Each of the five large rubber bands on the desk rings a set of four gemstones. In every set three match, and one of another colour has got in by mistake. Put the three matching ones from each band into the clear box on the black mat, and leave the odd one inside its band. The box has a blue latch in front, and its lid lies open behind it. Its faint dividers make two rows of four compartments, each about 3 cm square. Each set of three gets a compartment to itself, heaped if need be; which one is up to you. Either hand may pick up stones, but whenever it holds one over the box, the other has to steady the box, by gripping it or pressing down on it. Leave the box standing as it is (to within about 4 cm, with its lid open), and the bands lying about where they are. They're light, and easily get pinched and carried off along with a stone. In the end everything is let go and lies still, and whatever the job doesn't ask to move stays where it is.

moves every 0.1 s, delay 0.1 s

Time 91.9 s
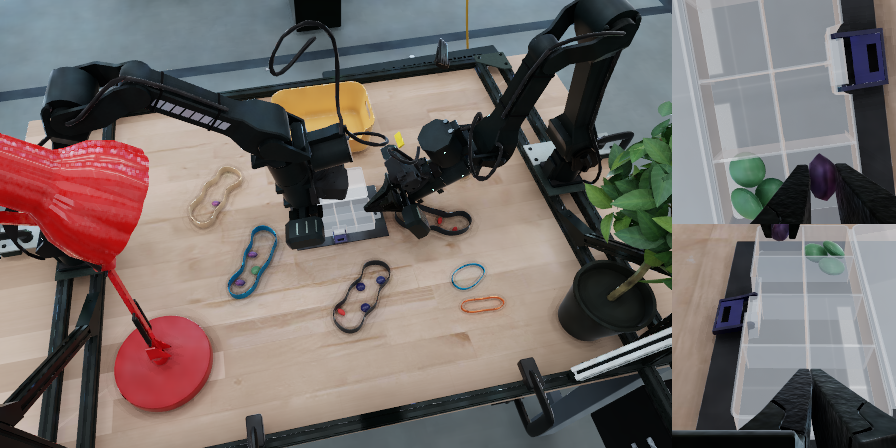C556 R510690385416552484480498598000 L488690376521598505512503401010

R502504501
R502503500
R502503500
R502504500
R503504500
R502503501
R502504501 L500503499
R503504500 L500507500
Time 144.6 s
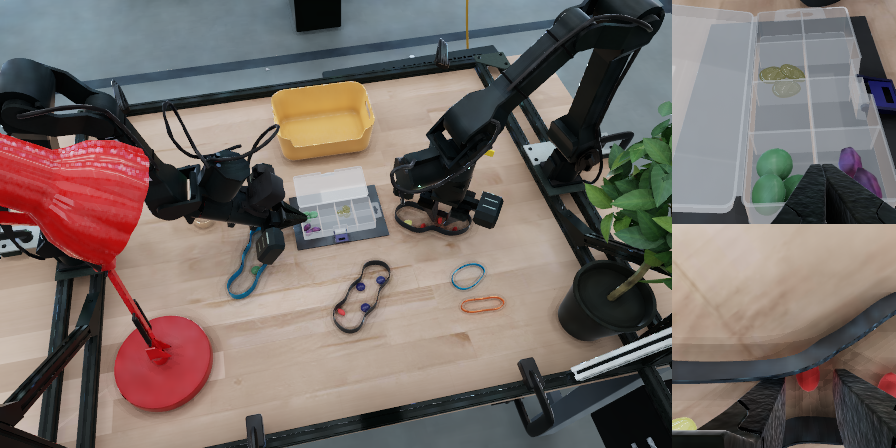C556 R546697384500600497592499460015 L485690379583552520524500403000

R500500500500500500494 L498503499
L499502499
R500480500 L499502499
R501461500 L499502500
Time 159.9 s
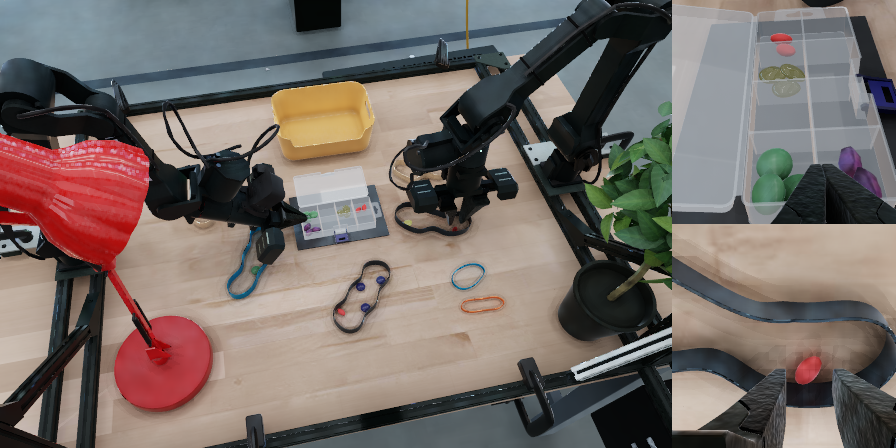C556 R552694380504598481598500522018 L485690379583552520524500403000

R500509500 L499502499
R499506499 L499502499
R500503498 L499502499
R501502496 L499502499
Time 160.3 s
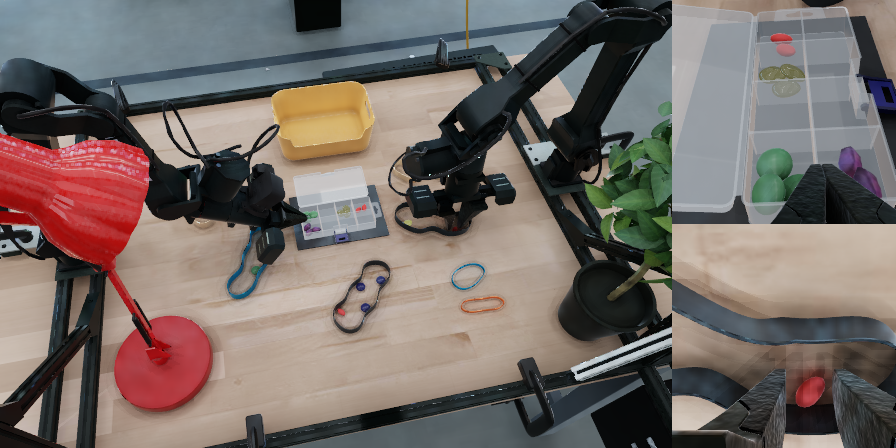C556 R552697380504598481598500522018 L485690379583552520524500403000

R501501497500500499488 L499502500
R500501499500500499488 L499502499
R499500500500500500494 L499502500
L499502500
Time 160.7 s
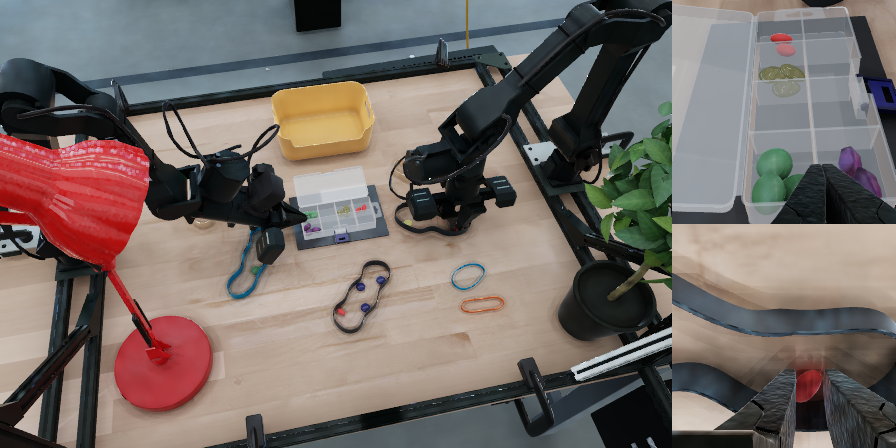C556 R552698379505598481598500521011 L485690379583552520524500403000

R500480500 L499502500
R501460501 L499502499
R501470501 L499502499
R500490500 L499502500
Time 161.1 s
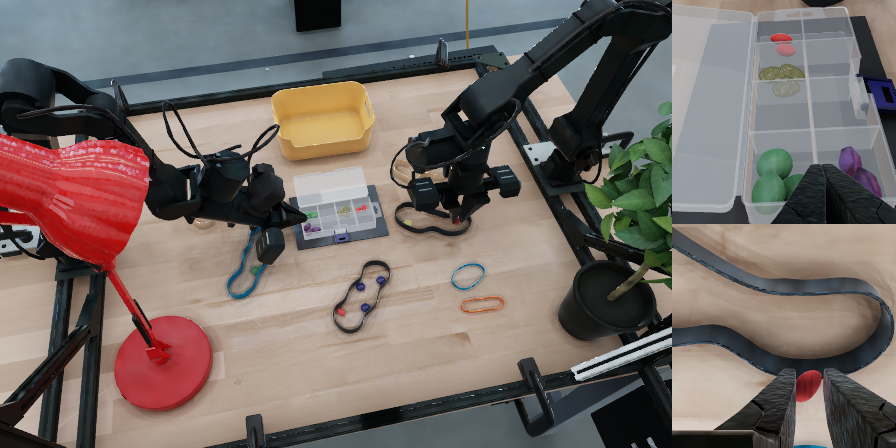C556 R552689379505598481598500521011 L485690379583552520524500403000

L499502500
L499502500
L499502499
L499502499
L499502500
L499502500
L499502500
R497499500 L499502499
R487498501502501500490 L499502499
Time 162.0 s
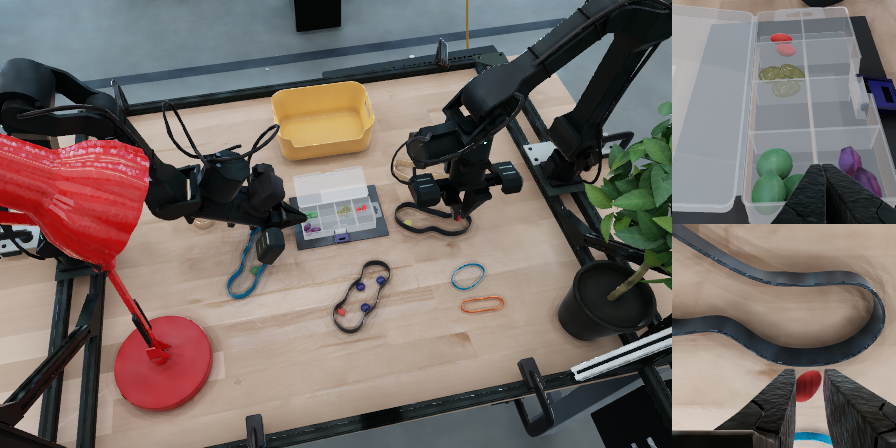C556 R552688379504598480598500521011 L485690379583552520524500403000

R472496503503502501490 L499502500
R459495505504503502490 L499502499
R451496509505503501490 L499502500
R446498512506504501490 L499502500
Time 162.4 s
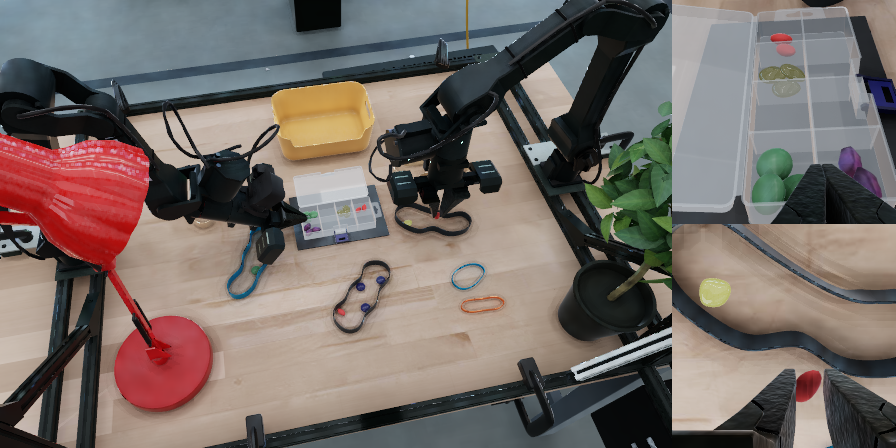C556 R540686380503599484598500519011 L485690379583552520524500403000

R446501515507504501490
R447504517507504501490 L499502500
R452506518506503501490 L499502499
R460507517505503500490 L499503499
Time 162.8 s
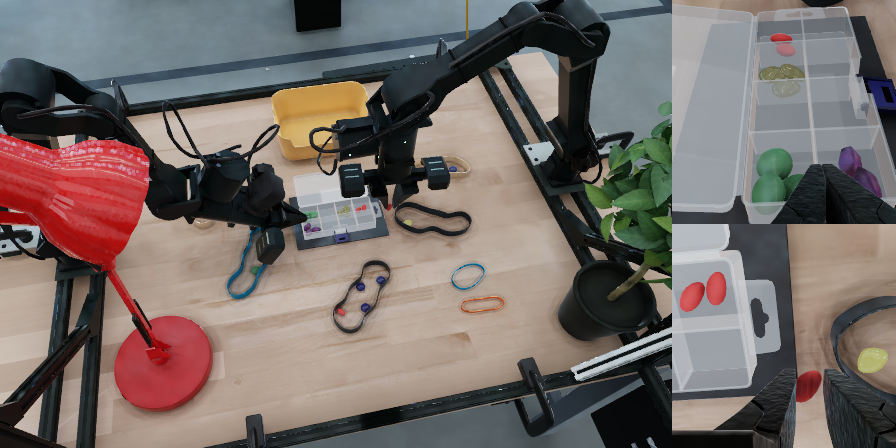C556 R519688386501600493599500514011 L485690379583552520524500403000

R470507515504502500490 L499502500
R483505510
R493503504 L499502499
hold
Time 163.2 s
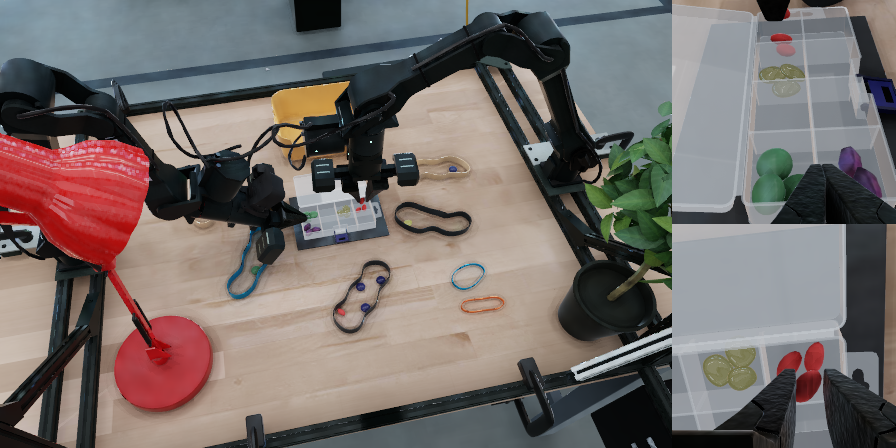C556 R509690392501600497599499511011 L485690379583552520524500403000

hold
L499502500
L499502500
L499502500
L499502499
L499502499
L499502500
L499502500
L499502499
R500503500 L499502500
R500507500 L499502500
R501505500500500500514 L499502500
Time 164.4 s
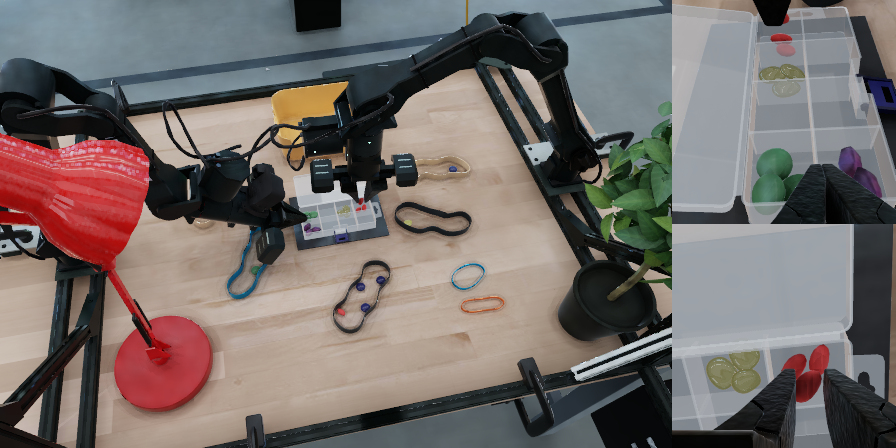C556 R508691392501600497599499511011 L485690379583552520524500403000

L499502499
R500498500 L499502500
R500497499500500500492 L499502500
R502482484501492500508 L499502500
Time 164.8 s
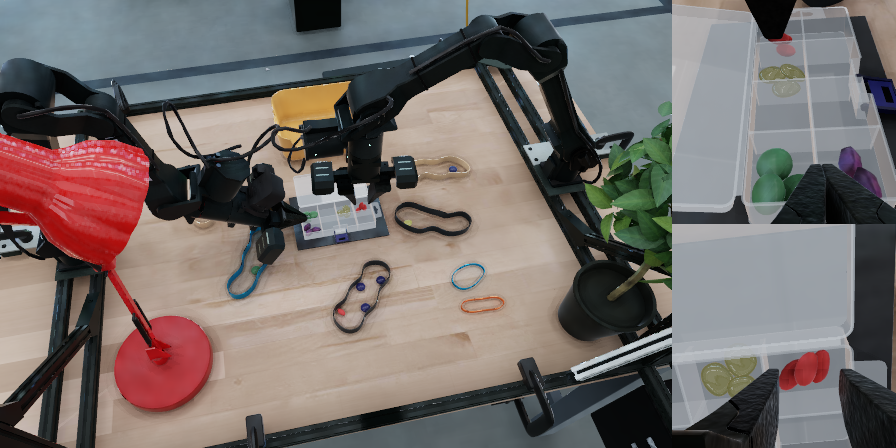C556 R508692392501600497599499511022 L485690379583552520524500403000

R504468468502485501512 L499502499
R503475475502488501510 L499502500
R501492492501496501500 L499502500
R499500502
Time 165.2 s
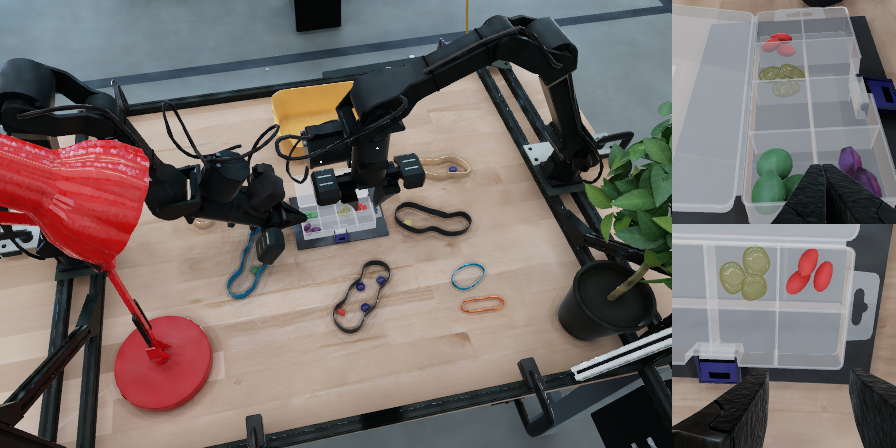C556 R509683383501600499597499525031 L485690379583552520524500403000

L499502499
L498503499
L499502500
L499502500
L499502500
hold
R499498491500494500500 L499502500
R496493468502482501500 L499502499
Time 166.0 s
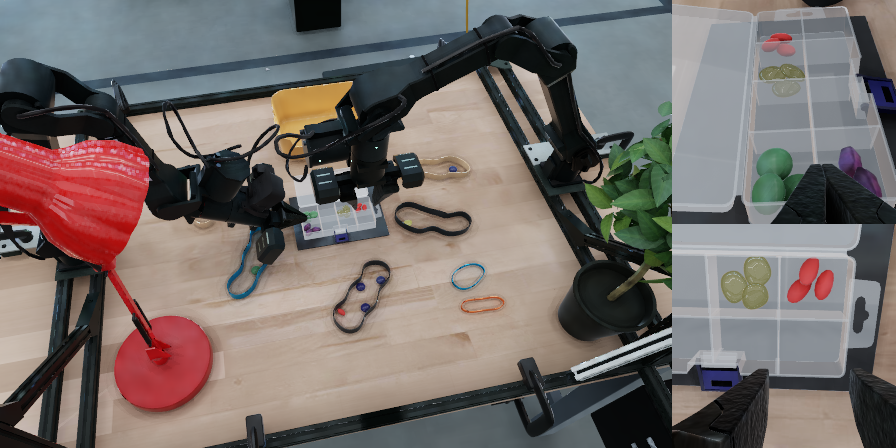C556 R509683383500600500597500525031 L485690379583552520524500403000

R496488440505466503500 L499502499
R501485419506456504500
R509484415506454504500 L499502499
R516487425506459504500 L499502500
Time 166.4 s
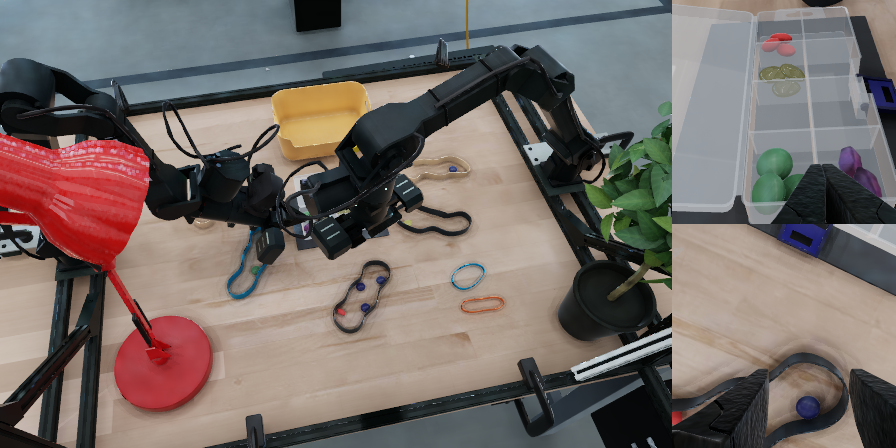C556 R508679357495600504574501567031 L485690379583552520524500403000

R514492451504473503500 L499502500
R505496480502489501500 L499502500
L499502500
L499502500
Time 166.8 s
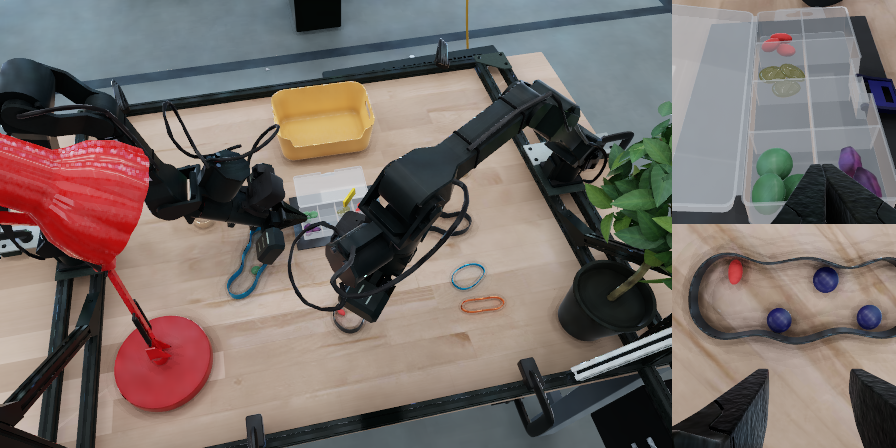C556 R513676340491599507549498587031 L485690379583552520524500403000

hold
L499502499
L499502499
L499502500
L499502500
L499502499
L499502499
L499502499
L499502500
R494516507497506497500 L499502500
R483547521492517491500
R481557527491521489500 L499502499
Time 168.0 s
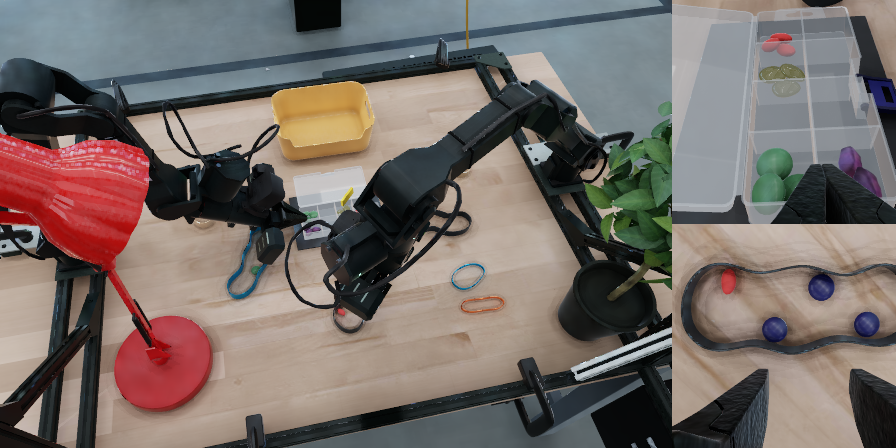C556 R511681343494600505554499584031 L485690379583552520524500403000

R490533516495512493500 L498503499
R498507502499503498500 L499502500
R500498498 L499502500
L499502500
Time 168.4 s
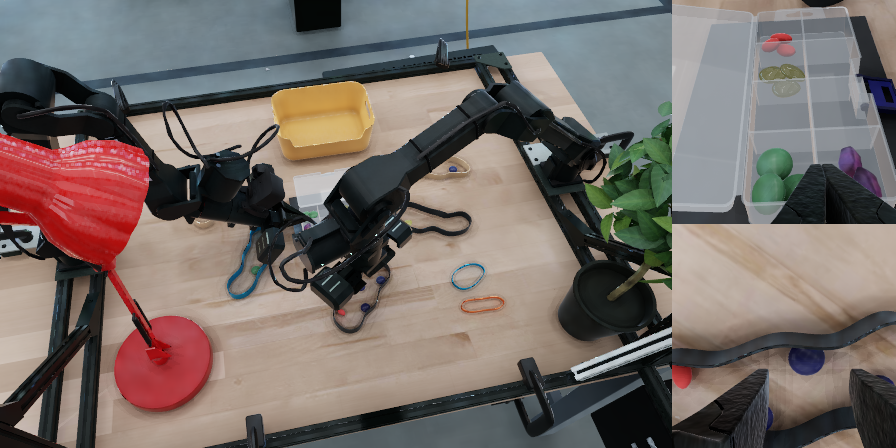C556 R507692348503600499567499575031 L485690379583552520524500403000

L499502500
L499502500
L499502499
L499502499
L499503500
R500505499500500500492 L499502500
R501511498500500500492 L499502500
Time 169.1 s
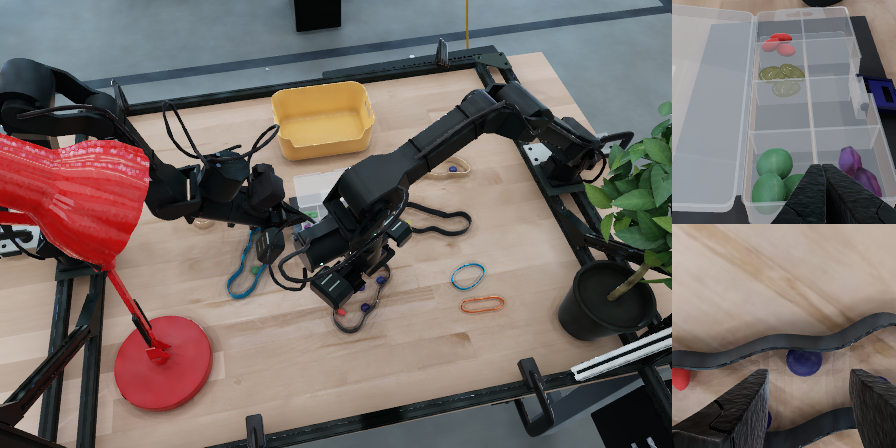C556 R507692349503600499567499574030 L485690379583552520524500403000

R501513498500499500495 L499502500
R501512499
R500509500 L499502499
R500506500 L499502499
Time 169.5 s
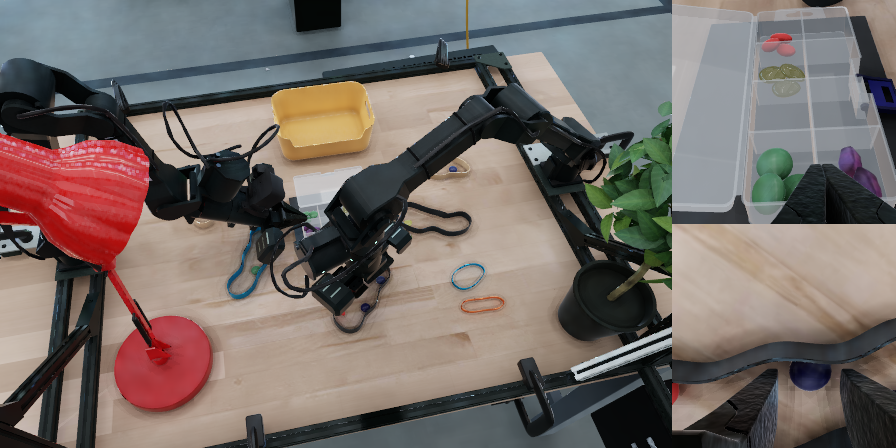C556 R507697348503600499566499575024 L485690379583552520524500403000

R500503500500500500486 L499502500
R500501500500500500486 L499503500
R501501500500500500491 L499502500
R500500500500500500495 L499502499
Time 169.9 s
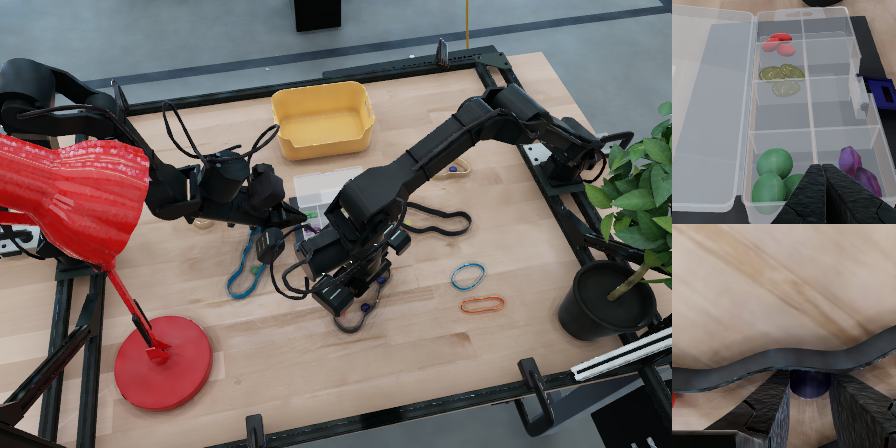C556 R507698348503600499566499575015 L485690379583552520524500403000

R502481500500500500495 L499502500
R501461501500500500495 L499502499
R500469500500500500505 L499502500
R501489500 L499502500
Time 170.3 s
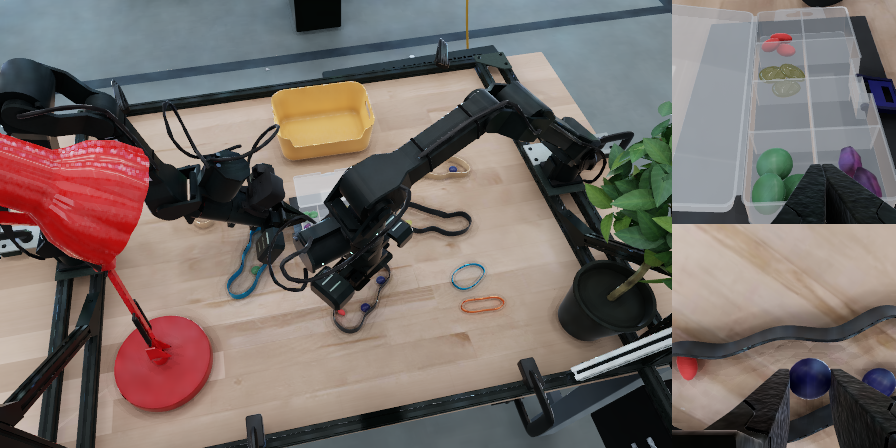C556 R507689348503600499566499575015 L485690379583552520524500403000

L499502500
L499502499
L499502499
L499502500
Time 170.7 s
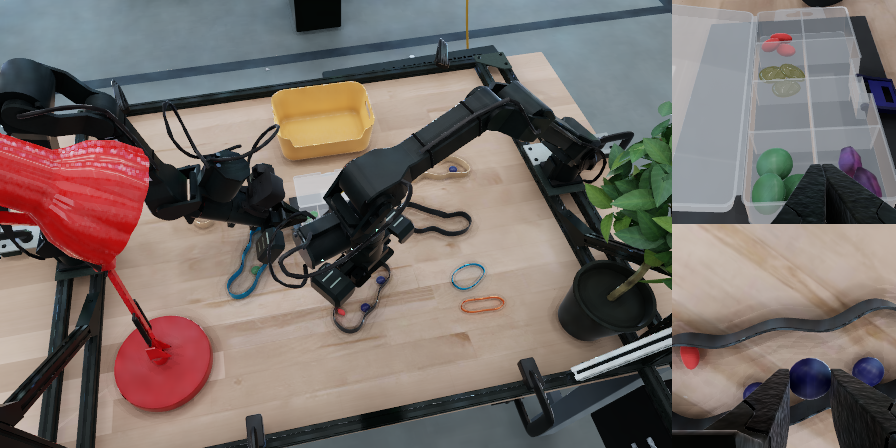C556 R507688348503600499566499575015 L485690379583552520524500403000

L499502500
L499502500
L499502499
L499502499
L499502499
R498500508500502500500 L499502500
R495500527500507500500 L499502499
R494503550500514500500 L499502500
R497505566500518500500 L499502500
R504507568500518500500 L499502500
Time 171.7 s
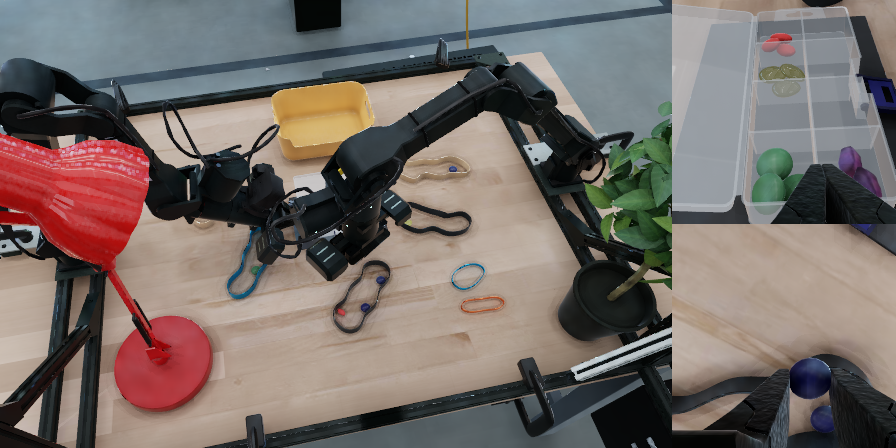C556 R506689361503600499575499566015 L485690379583552520524500403000

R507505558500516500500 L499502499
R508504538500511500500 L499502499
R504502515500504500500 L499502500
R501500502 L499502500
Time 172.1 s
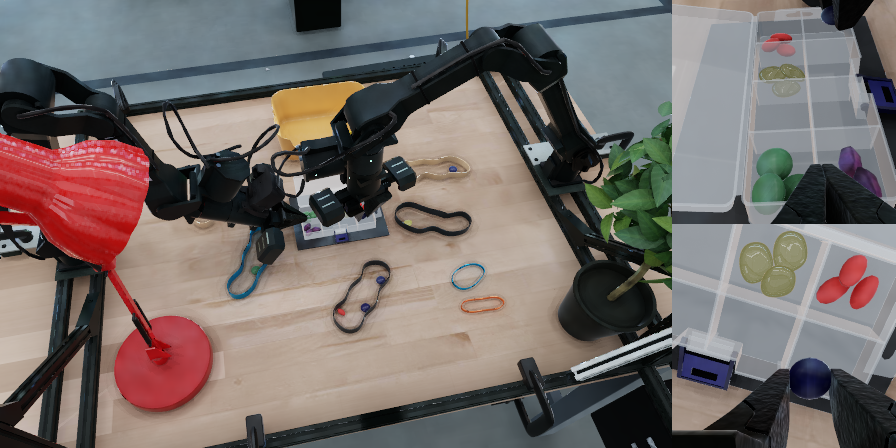C556 R508690382503600498586499551015 L485690379583552520524500403000

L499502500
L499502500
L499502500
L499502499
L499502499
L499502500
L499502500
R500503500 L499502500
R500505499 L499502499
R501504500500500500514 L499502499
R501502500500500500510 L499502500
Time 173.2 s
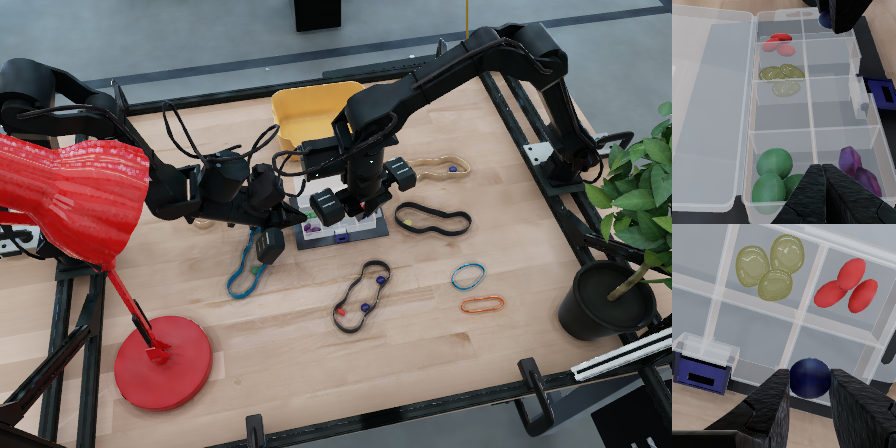C556 R508691382502600498586499551017 L485690379583552520524500403000

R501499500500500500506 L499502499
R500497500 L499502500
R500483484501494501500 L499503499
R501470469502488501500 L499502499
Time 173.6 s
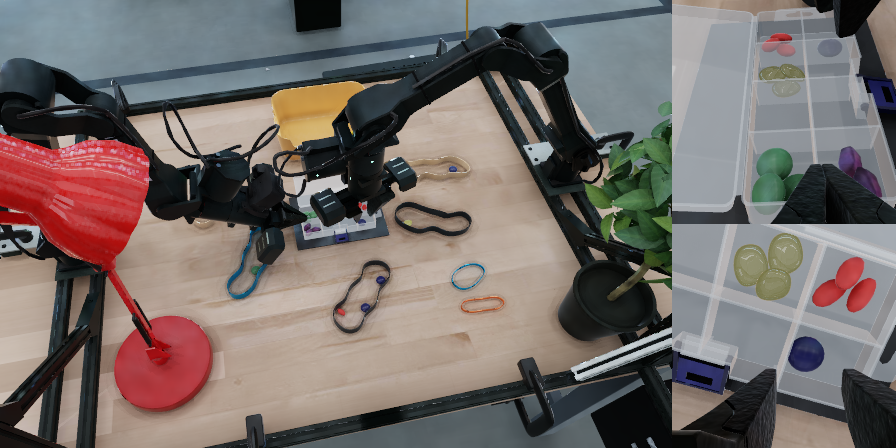C556 R508690381502600498586499552025 L485690379583552520524500403000

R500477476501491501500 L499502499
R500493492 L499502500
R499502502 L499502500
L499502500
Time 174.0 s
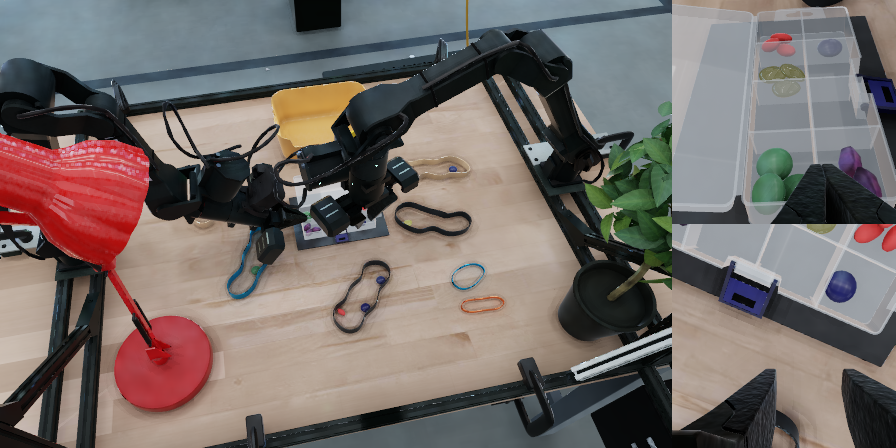C556 R508683374501600500580499560025 L485690379583552520524500403000

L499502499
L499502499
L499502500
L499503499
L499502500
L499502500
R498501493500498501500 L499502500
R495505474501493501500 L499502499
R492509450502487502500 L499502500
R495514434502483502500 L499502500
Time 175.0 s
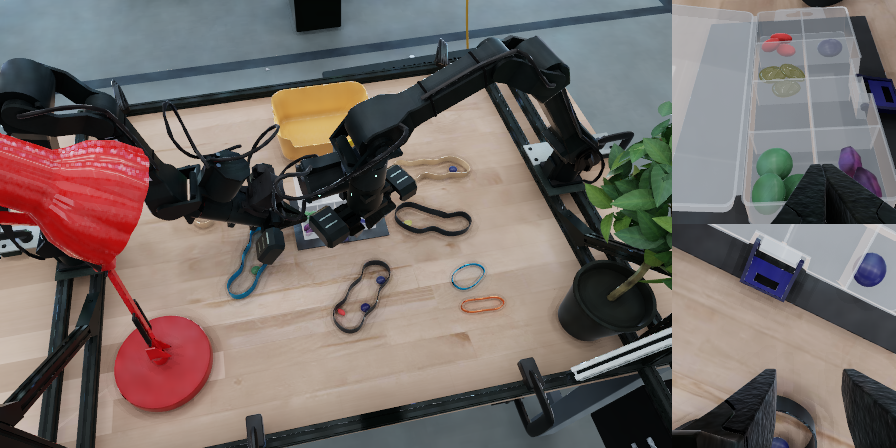C556 R507685367500600500577499564025 L485690379583552520524500403000

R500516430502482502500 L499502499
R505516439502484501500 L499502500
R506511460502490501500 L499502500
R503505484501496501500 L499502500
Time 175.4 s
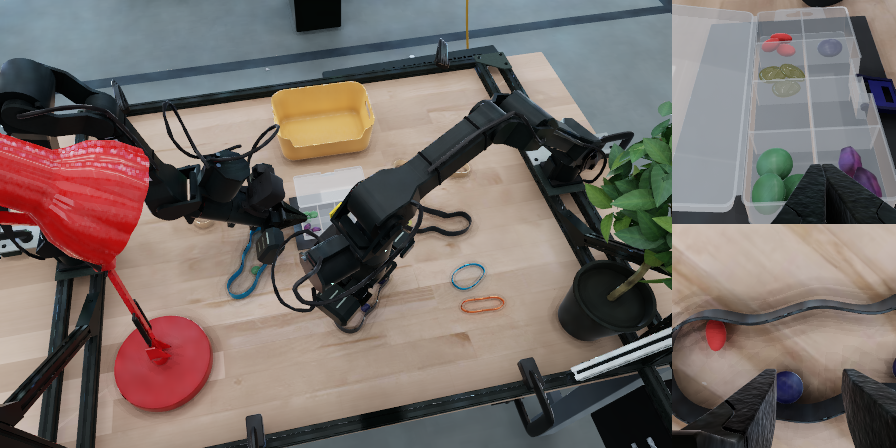C556 R508692341498600503560499580025 L485690379583552520524500403000

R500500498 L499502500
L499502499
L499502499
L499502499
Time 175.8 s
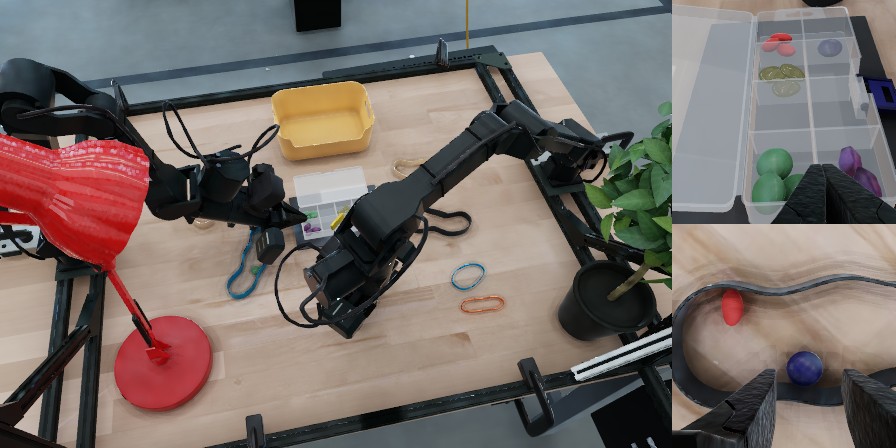C556 R508692339497600504558499581025 L485690379583552520524500403000

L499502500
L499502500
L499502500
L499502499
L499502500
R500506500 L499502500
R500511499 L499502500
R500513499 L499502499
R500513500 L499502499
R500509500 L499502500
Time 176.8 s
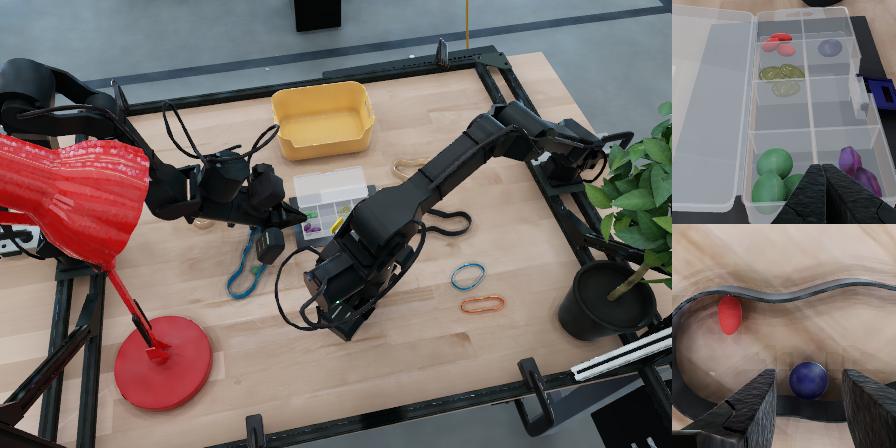C556 R508696339497600503558499581025 L485690379583552520524500403000

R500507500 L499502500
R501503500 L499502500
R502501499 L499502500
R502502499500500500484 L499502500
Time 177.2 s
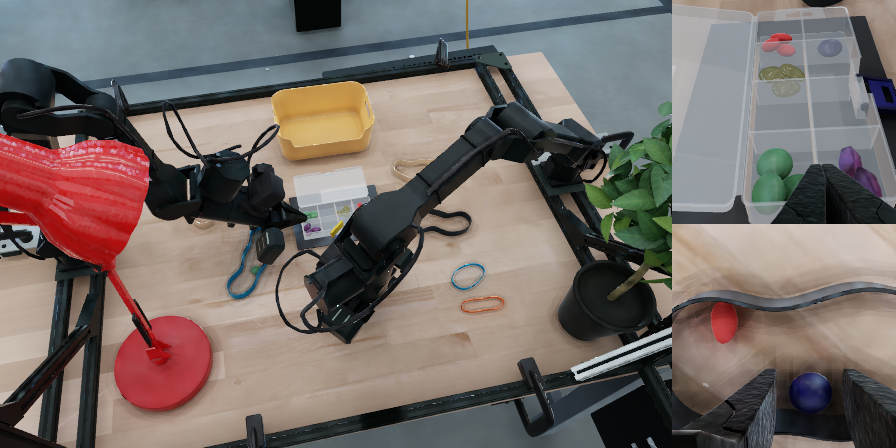C556 R508698339497600503558499581025 L485690379583552520524500403000

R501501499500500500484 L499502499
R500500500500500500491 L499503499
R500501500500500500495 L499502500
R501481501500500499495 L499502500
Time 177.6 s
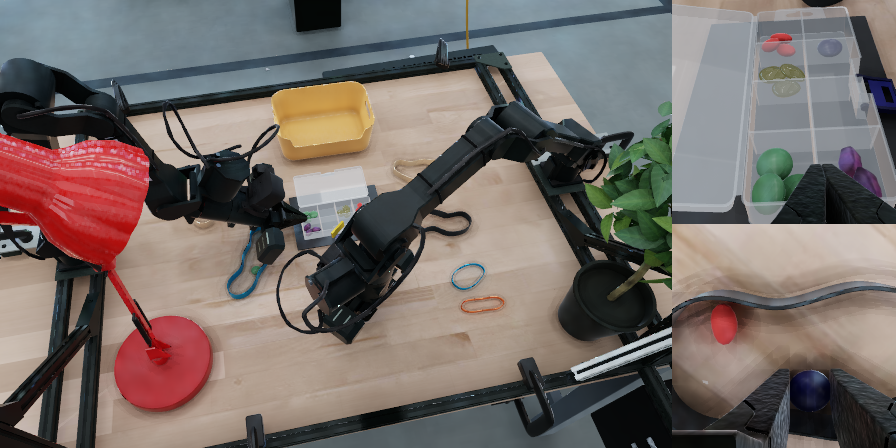C556 R508698339497600503558499581015 L485690379583552520524500403000

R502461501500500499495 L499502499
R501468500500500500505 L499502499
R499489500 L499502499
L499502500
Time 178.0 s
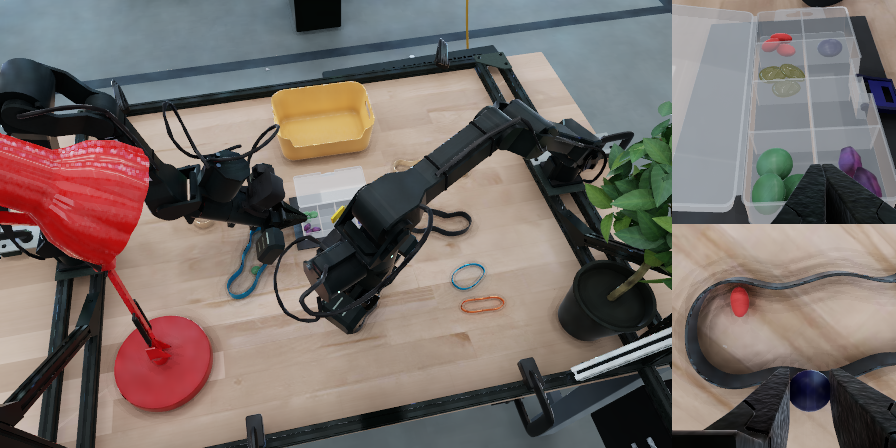C556 R508688339498600503558499581015 L485690379583552520524500403000

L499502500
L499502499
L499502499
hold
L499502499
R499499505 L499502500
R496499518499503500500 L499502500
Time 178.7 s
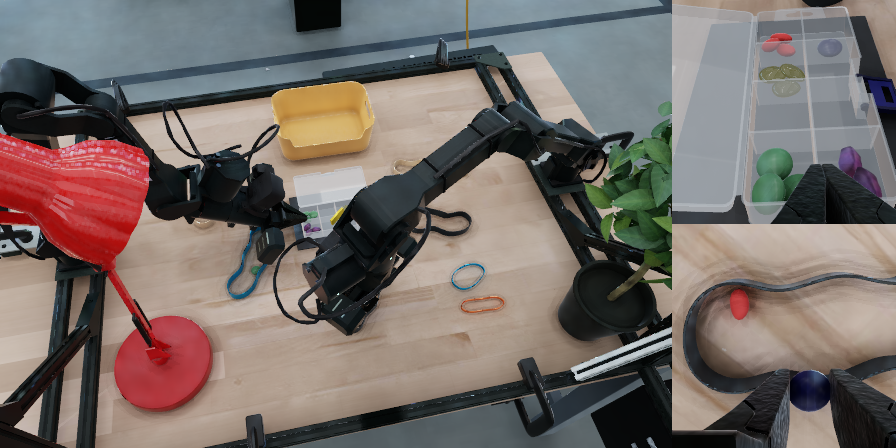C556 R508688339498600504558498581015 L485690379583552520524500403000

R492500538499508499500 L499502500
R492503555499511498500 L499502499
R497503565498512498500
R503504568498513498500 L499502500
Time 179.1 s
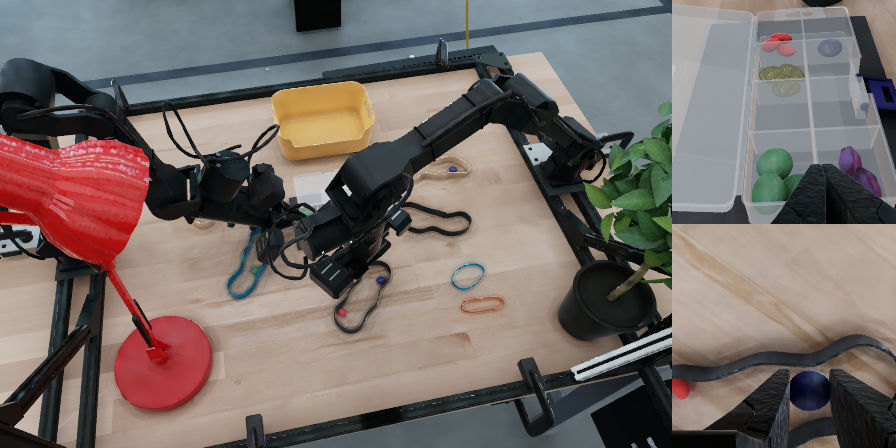C556 R506688355499600502567499574015 L485690379583552520524500403000

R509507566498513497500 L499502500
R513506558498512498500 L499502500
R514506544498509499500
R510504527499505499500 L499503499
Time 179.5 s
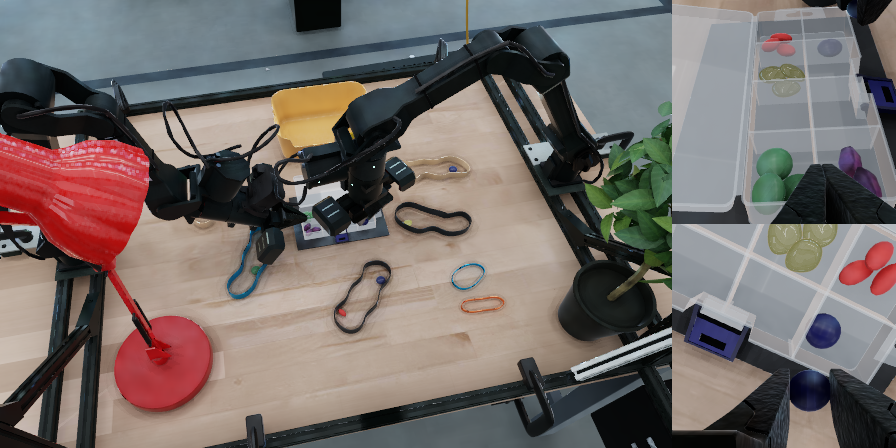C556 R509690380502600500579499562015 L485690379583552520524500403000

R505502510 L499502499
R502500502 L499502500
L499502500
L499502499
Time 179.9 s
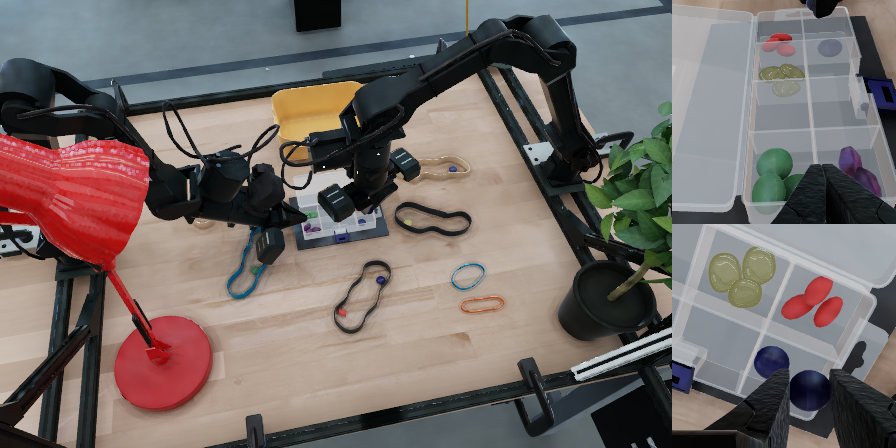C556 R511690385502600499580499559015 L485690379583552520524500403000

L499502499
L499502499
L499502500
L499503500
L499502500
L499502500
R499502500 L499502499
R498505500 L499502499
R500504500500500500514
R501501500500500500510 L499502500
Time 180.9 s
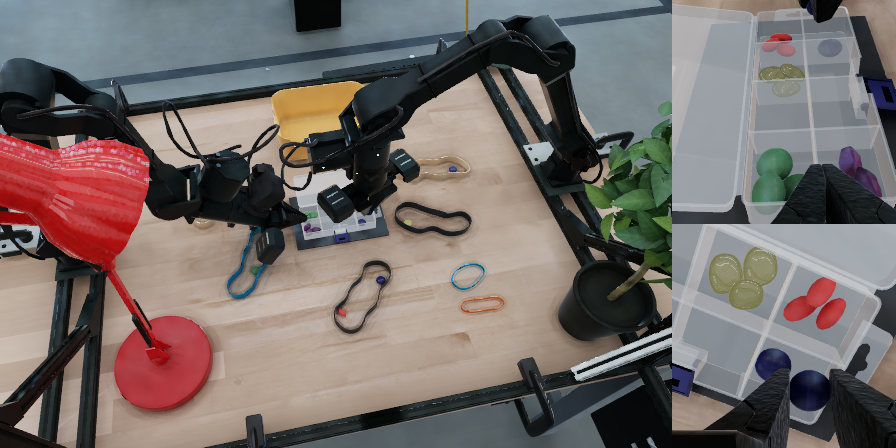C556 R511691385502600499580499559017 L485690379583552520524500403000

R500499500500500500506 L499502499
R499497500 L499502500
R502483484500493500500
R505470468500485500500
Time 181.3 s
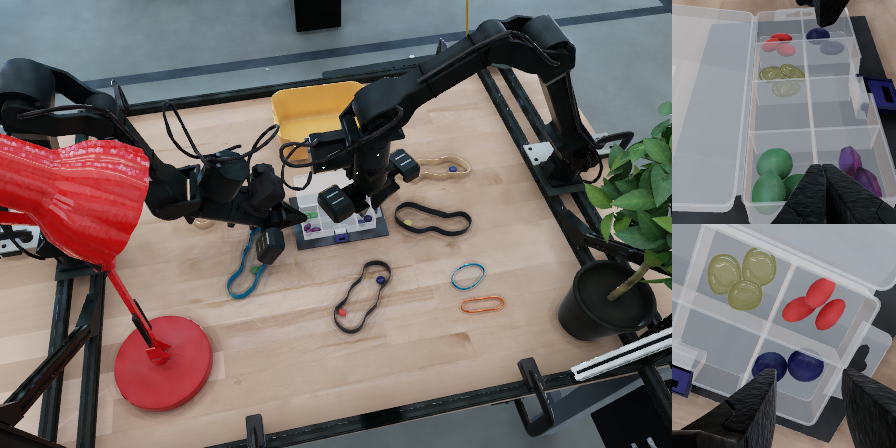C556 R511690384502600498580500560025 L485690379583552520524500403000

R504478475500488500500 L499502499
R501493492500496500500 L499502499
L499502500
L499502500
